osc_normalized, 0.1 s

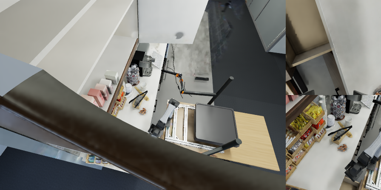R 141 189 283, 35 3 -94, 90 -30 32, 74. Camera 156 680 1719, 12 -53 -84, -98 -22 0

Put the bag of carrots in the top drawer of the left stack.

[0.035, -0.044, 0.003, 0.001, 0.010, -0.019, -1.00]
